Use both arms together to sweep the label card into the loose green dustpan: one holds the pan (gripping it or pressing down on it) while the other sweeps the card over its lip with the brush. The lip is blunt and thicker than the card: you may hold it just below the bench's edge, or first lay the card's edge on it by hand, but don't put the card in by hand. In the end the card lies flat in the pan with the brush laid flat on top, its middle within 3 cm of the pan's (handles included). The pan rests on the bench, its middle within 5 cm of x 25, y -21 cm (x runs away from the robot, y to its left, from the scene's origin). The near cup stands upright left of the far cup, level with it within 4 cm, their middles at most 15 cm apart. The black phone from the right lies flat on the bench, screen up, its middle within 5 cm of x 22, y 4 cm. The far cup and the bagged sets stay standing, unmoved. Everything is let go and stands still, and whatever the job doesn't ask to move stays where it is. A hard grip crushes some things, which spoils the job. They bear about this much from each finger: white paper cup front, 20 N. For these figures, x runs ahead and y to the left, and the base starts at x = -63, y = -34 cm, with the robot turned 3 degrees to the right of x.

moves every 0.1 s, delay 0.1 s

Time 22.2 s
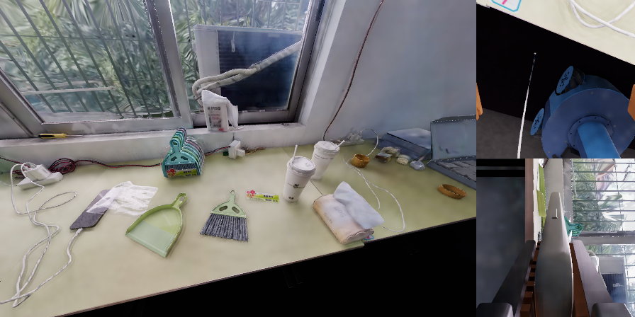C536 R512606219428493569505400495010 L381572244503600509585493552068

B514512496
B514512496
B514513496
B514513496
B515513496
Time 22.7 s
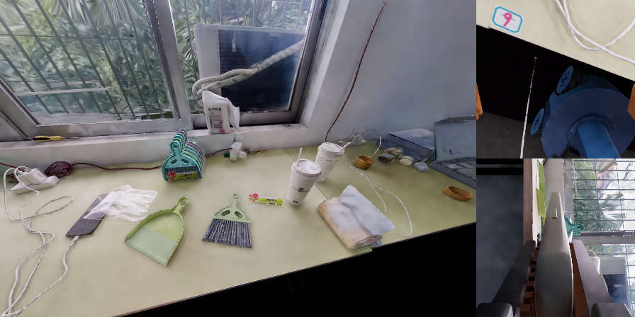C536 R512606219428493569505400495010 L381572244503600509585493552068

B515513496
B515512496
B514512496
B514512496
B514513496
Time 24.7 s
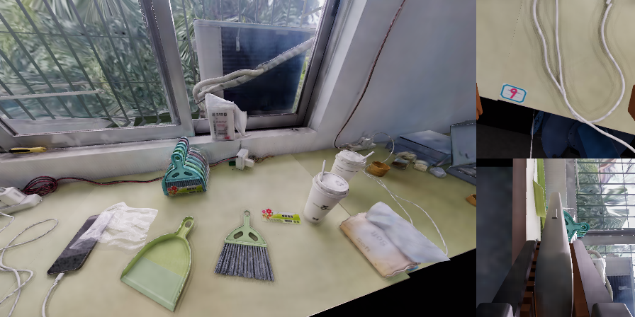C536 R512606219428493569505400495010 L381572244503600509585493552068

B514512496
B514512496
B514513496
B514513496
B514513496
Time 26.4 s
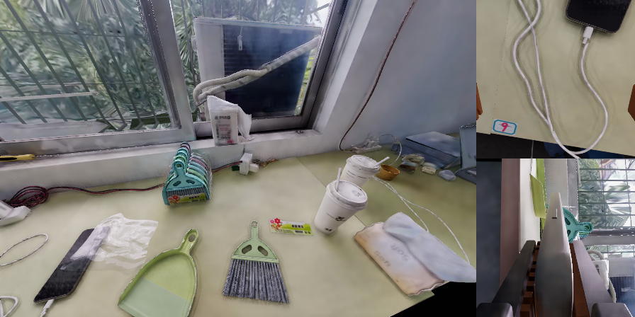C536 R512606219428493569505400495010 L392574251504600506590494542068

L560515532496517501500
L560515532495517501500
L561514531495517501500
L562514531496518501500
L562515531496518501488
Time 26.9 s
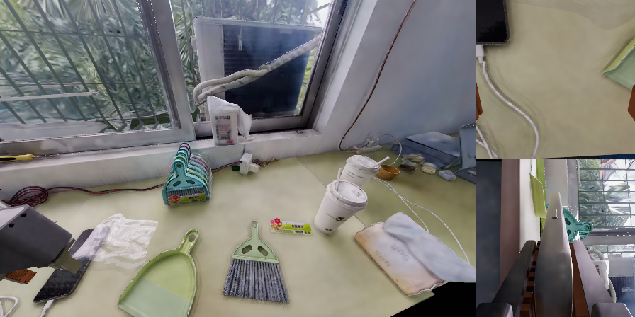C536 R512606219428493569505400495010 L426582270503600496599497510065

L561515531496517501488
L561515531496517502495
L561515531496516502500
L561514530496516502500
L560514530496516502500
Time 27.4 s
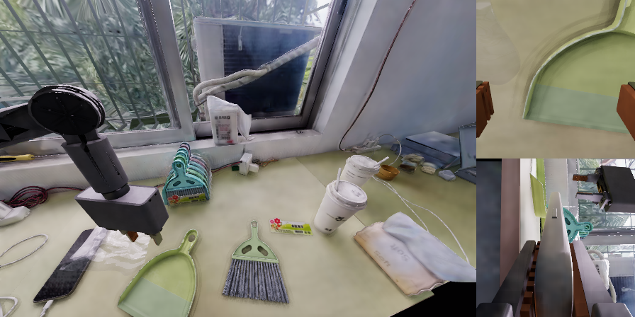C536 R512606219428493569505400495010 L455589286499599489598499482057

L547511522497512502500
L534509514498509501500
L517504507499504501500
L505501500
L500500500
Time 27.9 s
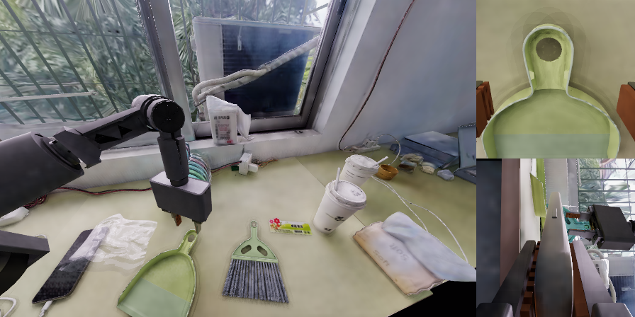C536 R512606219428493569505400495010 L469593293496599486595500469057

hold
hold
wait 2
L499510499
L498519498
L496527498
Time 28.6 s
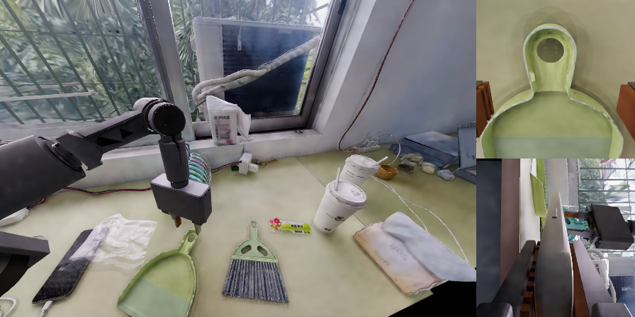C536 R512606219428493569505400495010 L469597293495599486595500469057

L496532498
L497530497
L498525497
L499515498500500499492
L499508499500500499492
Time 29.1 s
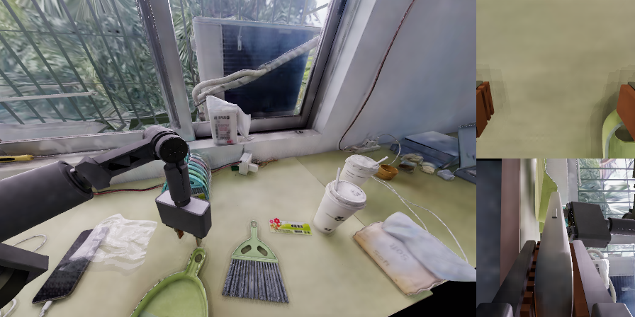C536 R512606219428493569505400495010 L468610291496599485595499469053

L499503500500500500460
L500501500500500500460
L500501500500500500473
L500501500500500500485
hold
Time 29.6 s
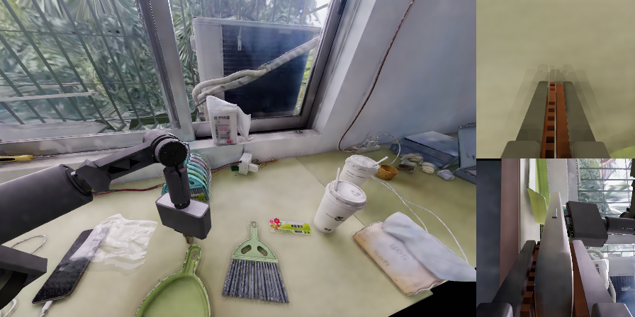C536 R512606219428493569505400495010 L467611291496599486595499469000

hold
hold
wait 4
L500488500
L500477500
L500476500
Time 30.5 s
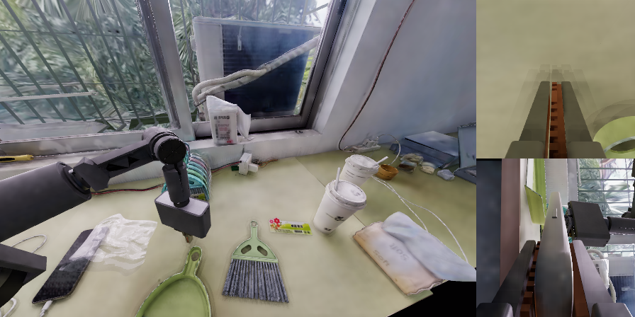C536 R512606219428493569505400495010 L467606292496599486595499469000

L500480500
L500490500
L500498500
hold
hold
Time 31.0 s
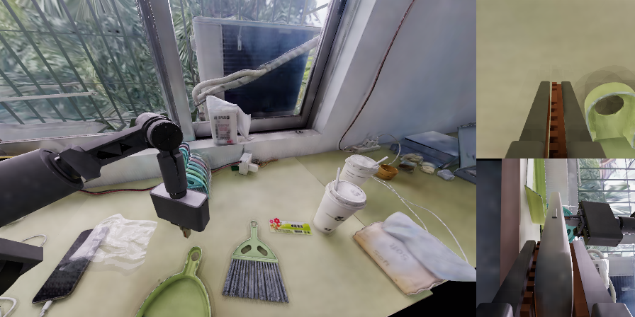C536 R512606219428493569505400495010 L467601292496599486595499469000

L502498498500500500540
L503497496500500500540
L506497492499498501536
L508498489497495501516
L509498487497494501500
L509499487497493501500
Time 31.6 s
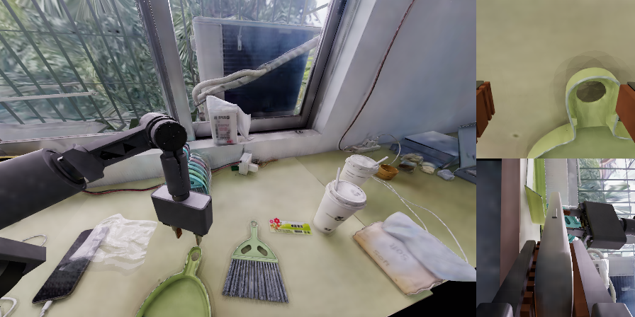C536 R512606219428493569505400495010 L471600287496598482597500477057

L509500486496493501500
L510502485496492501500
L507509488497495500500
L503515492498498500500
L500521494
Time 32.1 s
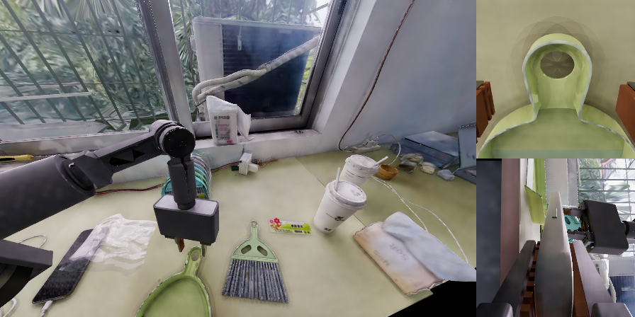C536 R512606219428493569505400495010 L474604280497597476599500486057

L499524494
L499517496
L500509498
L500504499500500500460
L500501500501500500460
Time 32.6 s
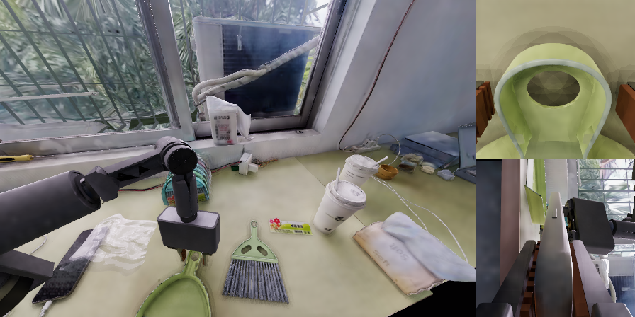C536 R512606219428493569505400495010 L474610279497597476599500486037

L500500500501500500464
L500500500500500500464
L500500500500500500464
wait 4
L495493501
L489485501
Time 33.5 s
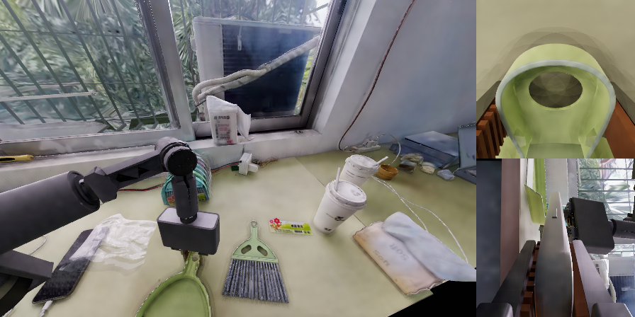C536 R512606219428493569505400495010 L474610279497597477599500486037

L482481502
L478480503
L480483503
L483487502
L491493501
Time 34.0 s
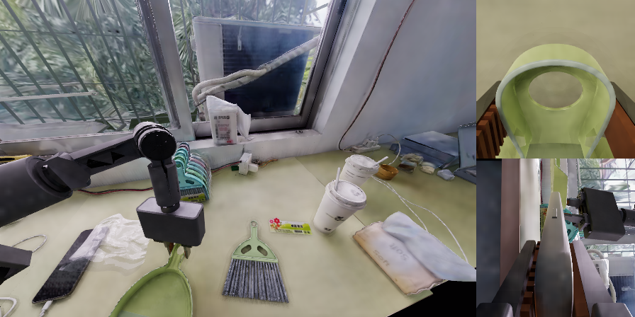C536 R512606219428493569505400495010 L464601280497597477599500486037

L498498500
hold
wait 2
R488501501500498500491 L492495494500489500490
R476501502500497500491 L484490488499478500490
R464501504499496499491 L477486485500468499490
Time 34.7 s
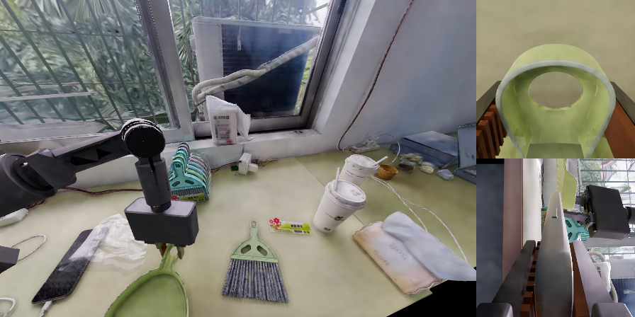C536 R506607219426495567504400496010 L459598276501597476600501510037

R456501505499496499491 L474485483500460500490
R454500505499496500491 L477487487500459500490
R455499505499495500491 L483490490500459499490
R470502505499497500491 L489494494500459499490
R484505505499499499491 L492497497501459500490
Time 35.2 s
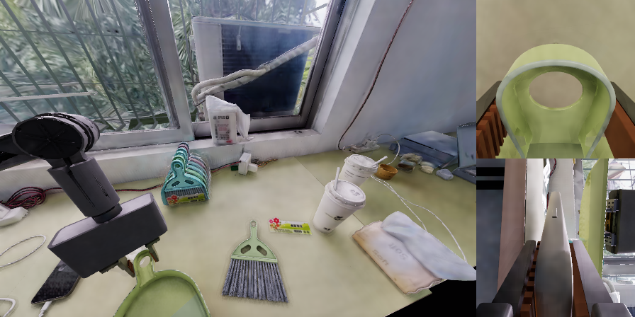C536 R486608221421497562502400498010 L451593270517597484563502577037

R492508505499499498491 L495498499501459500490
R496510505498499498491 L497499500500459499490
R499509504 L496500499500459500490
R499506502499500499491 L495501498501459500490
R499503501499500500514 L495504496501460500490
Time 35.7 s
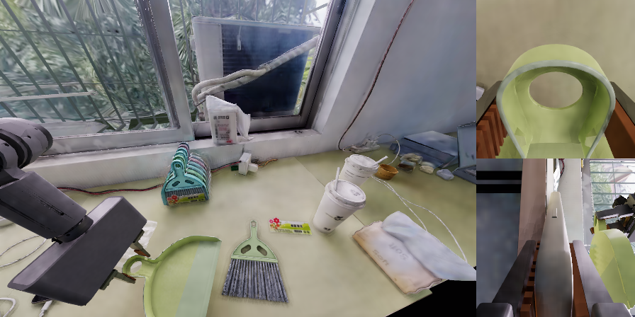C536 R484611223421500561500400500010 L449593269522597499497502600037

R500501500499500500513 L494506494500460500490
R500500500500500500515 L492510493500459500490
R500501500500500500509 L491513492501459500490
R509501493 L493513493501467500490
R517500487 L494512494500474500490
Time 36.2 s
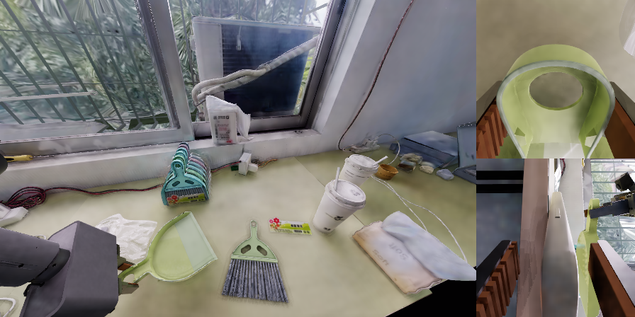C536 R485612222421500561500400500031 L445598266516598515430501571037

R523500481 L497506497500487500490
R527500478
R533496495498505507500
R537491514496510514500
R541483530495515520500
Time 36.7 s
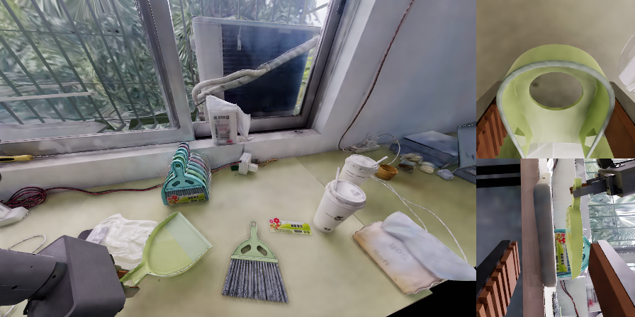C536 R501609220427494568512401504032 L445599265514598516422501563037

R545479540494518525500
R547474541494519526500
R547471538493520526500
R546472539492519527500
R546474542491517528500
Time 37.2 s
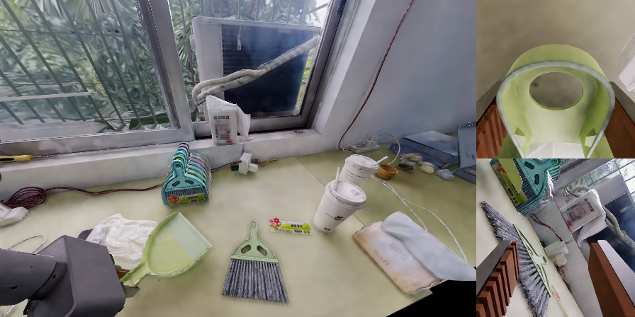C536 R525596240462478590558419505032 L445599265514598516422501563037

R544482547489516528529
R541489550488515527529
R537497554487514527515
R535504556486514526507
R534511554486517525500
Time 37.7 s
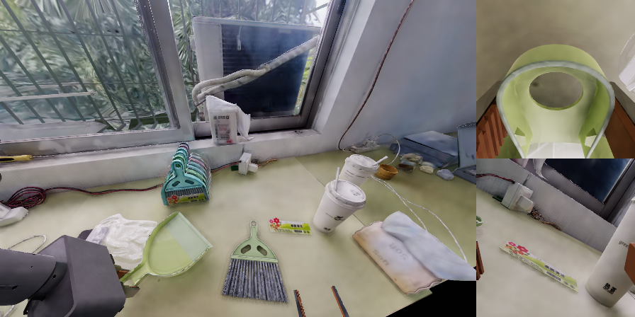C536 R547593268498491600591458498067 L445599265514598516422501563037

R532515551486520524500
R529515542488523522500
R526514534489526519500
R523513525491526517500
R522511519493526515500
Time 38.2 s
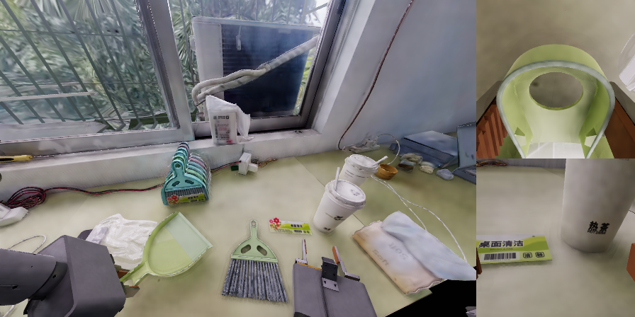C536 R563602288539521590592491462067 L445599265514598516422501563037

R517508513496522511500
R512505509497517507500
R506503504498508504500
hold
hold
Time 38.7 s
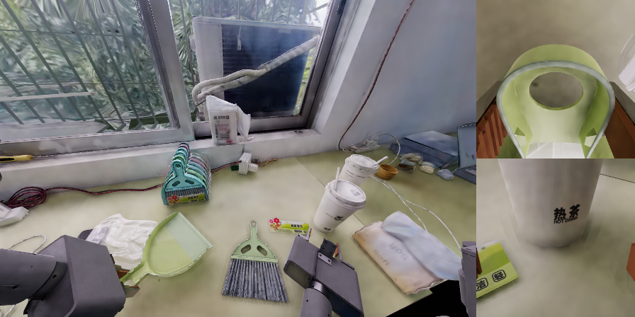C536 R568605292556531576581500441067 L445599265514598516422501563037

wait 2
R505503507
R509507514
R513508518
R515507520
R515504520
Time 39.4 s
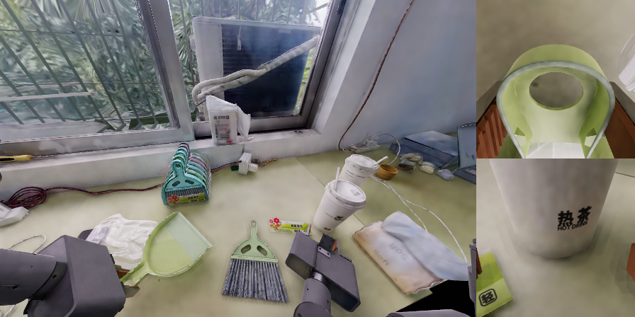C536 R572608299556532577581500441067 L445599265514598516422501563037

R515502519
R514501517
R513501516
R507501509500501499495
R502500502500501499495
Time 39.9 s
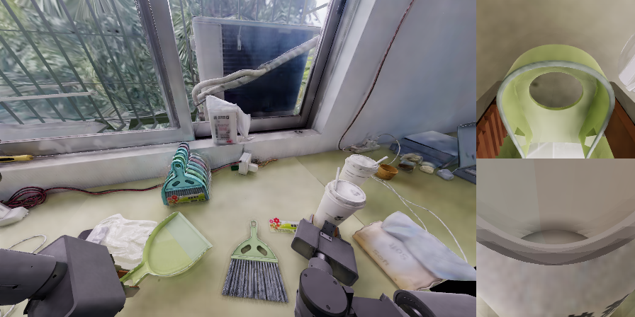C536 R579609307557531576580499440065 L445599265514598516422501563037

R500500500500500500495
R500500500500500500495
R500500500500500500495
R500500500500500500495
R500500500500500500495
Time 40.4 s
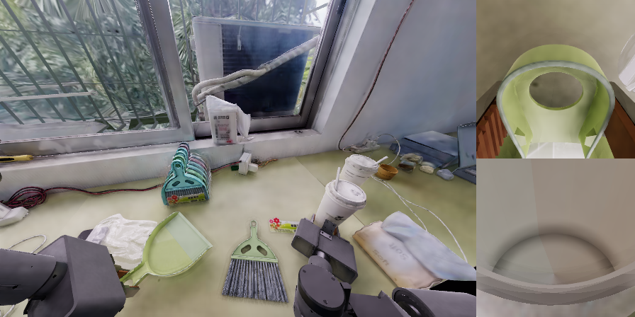C536 R579609307557531576580499440061 L445599265514598516422501563037

R500500500500500500508
hold
hold
hold
R500494500
R500488501
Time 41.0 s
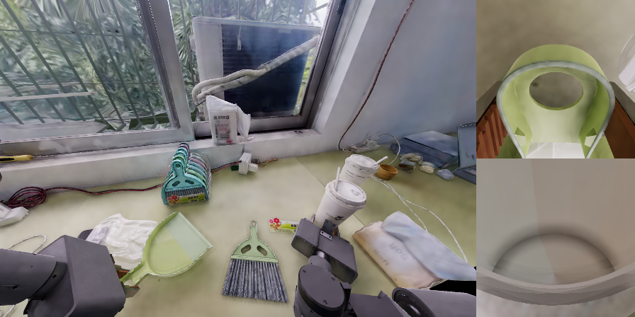C536 R579608307557532576580499440061 L445599265514598516422501563037

R503490513
R505494523
R507497530
R507498534
R509499533
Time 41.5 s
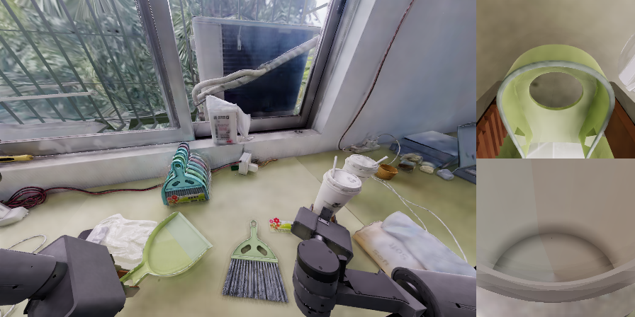C536 R580605319557532576580499440061 L445599265514598516422501563037

R510499532
R510499531
R511499529
R509503523
R507506517
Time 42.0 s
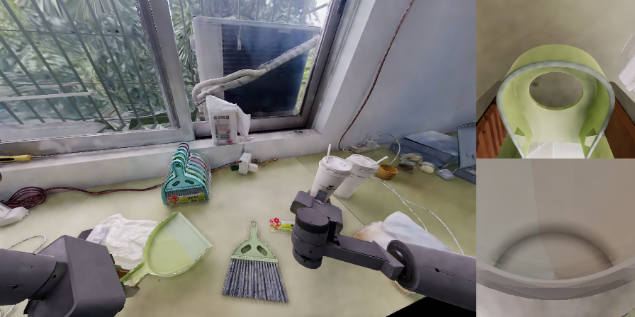C536 R586606334557531576580499440061 L445599265514598516422501563037

R503508508
R501509502
R500506500501500500514
R500502500501500500507
hold
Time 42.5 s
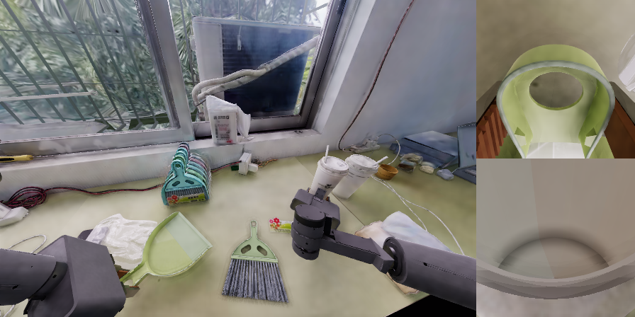C536 R587608337557530576580500440067 L445599265514598516422501563037

hold
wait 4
R495499493
R489498487
R485498482
R483498478
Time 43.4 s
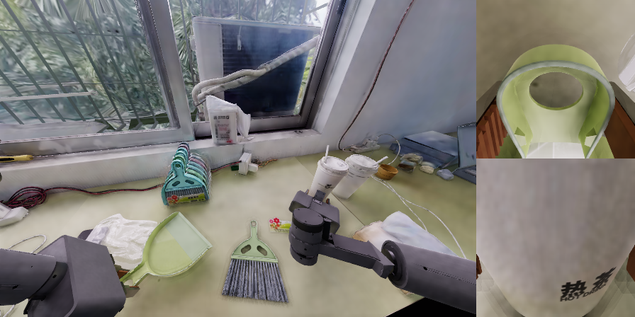C536 R583607332557530576580500440067 L445599265514598516422501563037

R485498481
R488498485
R493499492
R498500498
hold
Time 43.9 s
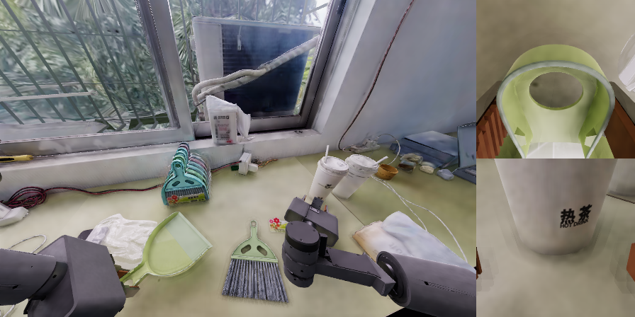C536 R578607326557530576580500440067 L445599265514598516422501563037

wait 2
R486497494493496503500
R471494489486493506500
R458489484480490508500
R449488480476488509500
R445486479475487510500
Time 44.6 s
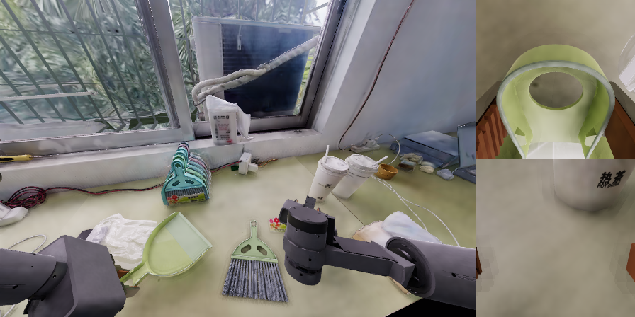C537 R559604317539562568589492455067 L445599265514598516422501563037

R444486479475487511500
R444485478474487511474
R443485477474488511474
R443485477475488511491
R443486477474487511500
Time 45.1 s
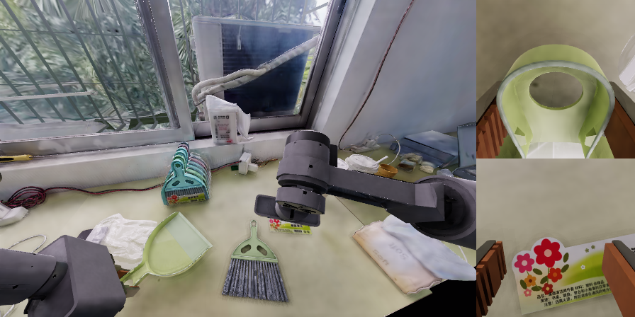C537 R530597305512593535598495482043 L445599265514598516422501563037

R452488481479490509500
R461491483483492507500
R480495491491495504500
R494498497
hold
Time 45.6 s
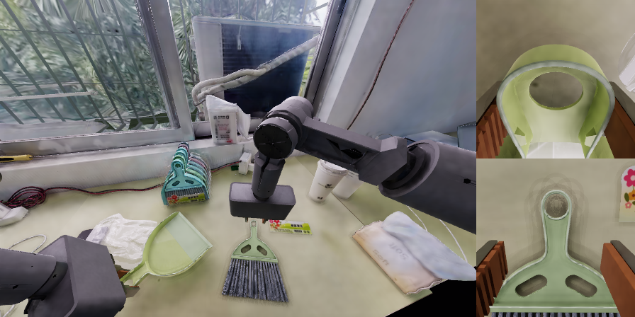C537 R517594299501599517600500493043 L445599265514598516422501563037

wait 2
R501510502
R501519504
R501527506
R502531507
R502529506
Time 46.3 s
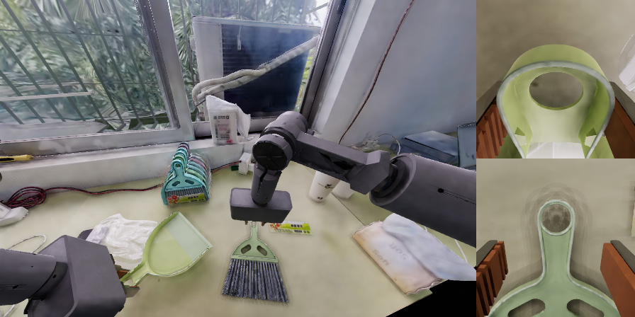C536 R517605302501599517600500493043 L445599265514598516422501563037

R501525504
R500515502500501499460
R500507501500500499460
R499503500500500500478
R500500500500500500478
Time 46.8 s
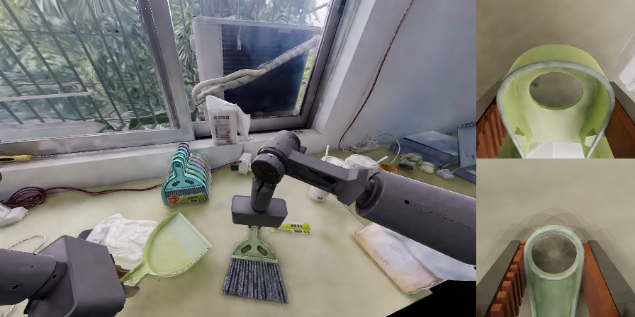C536 R518611303502599517600500492023 L445599265514598516422501563037

R500500500500500500478
hold
R500498500
R500495500
R501483500
R500473500
R500475501
R500480500
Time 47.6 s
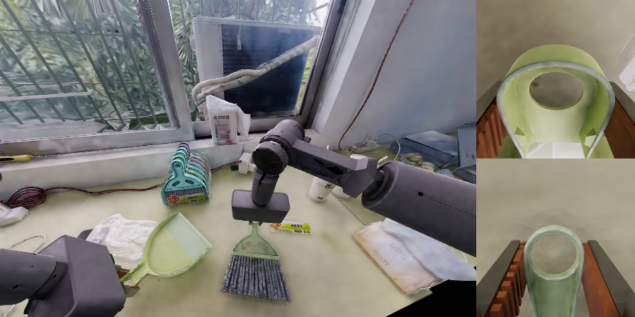C536 R518603303502599517600500492023 L445599265514598516422501563037

R500489500
R499497500
hold
hold
hold
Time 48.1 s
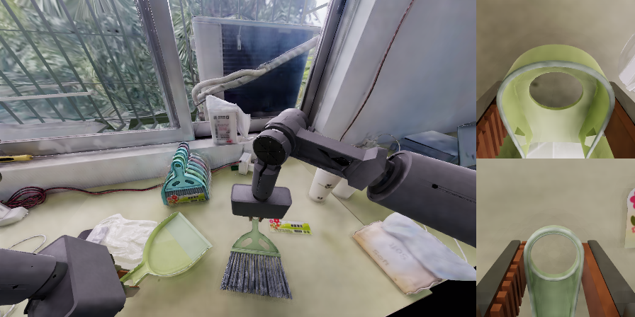C536 R518600303502598517600500492023 L445599265514598516422501563037

hold
B498496505
B495492510
B493488514
B491485515
B490484517
B490484517
B490483517
